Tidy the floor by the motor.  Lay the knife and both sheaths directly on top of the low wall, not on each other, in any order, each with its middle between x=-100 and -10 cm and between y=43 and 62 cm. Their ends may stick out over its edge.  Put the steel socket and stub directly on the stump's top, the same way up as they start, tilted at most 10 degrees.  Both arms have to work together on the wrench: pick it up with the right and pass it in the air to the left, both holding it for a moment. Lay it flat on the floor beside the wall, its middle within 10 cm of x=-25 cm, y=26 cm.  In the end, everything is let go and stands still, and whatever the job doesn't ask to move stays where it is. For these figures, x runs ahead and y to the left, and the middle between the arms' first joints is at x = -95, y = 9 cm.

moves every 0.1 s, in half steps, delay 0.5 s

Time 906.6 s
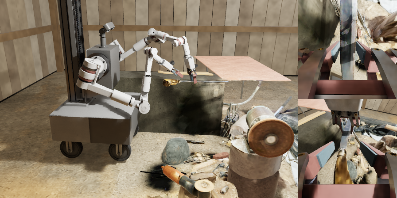C520 R554620692572558538547499412063e488657632 L581638712529595510530501404038e507557774

R518620458 L495492564500512500490
R519626466500500500500 L493490581500514500490
R519626469 L493488594498518499490
R519626469502500501500 L489488601500520500490
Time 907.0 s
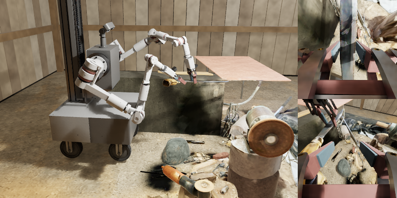C520 R557632670572558538546500411063e478667621 L581638713528595509528501404038e508556778

R518628470 L491488606500518500490
R516626472502500501500 L492488601500520497490
R516624472 L489490601500520497490
R516626472502500501500 L488492600500518500490
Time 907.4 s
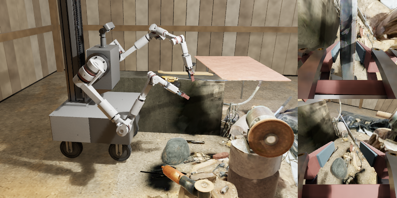C520 R563660662573556538547499412063e455684613 L578637732529596505515501401038e509548801

R518624473 L492492601502518501490
R518626470 L492494601504516501490
R518624470500500500500 L490496600506514500490
R518622473 L490496600503514500490
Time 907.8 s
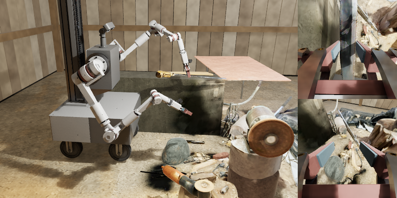C520 R568686655574555539547500412063e439691610 L576636754529596501500501400038e507545826

R516624472502500501500 L491498603504516501490
R519620472 L492498604506516500490
R520618477501500498500 L493504594506516500490
R521614481 L494512587504516501490
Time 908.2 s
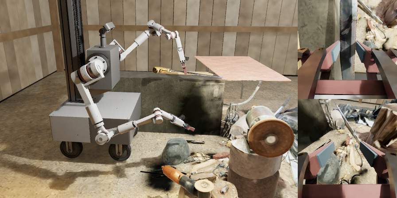C520 R572712649574554539547499412063e430694608 L572636776527596500488504401038e502548848

R521610494 L497526558503508500490
R526596507 L501538535
R528588514 L503536515
R528582516 L503532505
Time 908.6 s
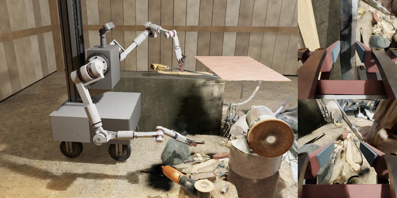C520 R576735644575553540548499412063e429694609 L570637795525597501476507403038e497552862

R523566517 L506522502
R518550513 L506516502
R512526508 L507506501
R505504504 L507498501
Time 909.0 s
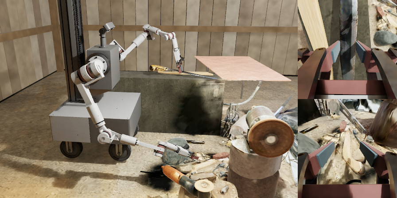C520 R581757644574554540548499412063e435693614 L568645804524597501473507404038e495557871

L507494501
L506494502
L506494502
L504496501
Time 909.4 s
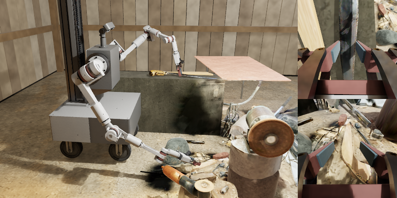C520 R585768647574554540548500412063e443691619 L568650804524597501473507404038e495559871

L503498500
hold
hold
hold
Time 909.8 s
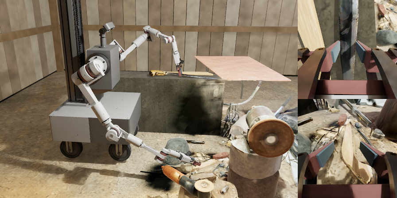C520 R585768647574554540548500412063e444691620 L568649804525597501473508404038e496560871

R504520501500498500500 L502500501498500499522
R509540502500494500500 L500500500498500499522
R513540506 L500500500500500500520
R518532507 L500500500500500500505
R512520508 L497480500
R506512505 L494460500
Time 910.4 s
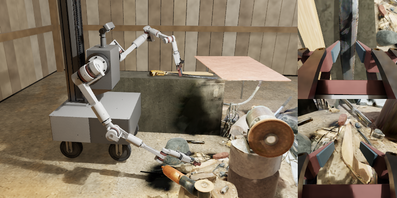C520 R585771647574554541549499413063e448689621 L569649804526597500473508404046e495560872

R503504503 L493434499
L490416499
L491414498
L491418498
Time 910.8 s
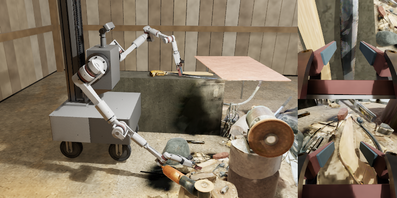C520 R588777648573554542550500413063e455686623 L569647804526597500473507404059e495559872

L493436499
L497456500
L500478500
L501496498
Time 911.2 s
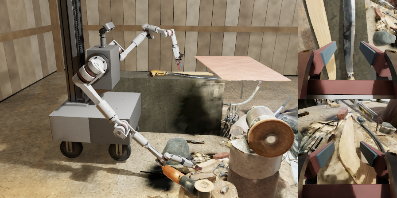C520 R588777649573553542550500413063e457685624 L566629804526597500473507404059e491553871

hold
hold
R501500498500500500460
R500500500500500500460
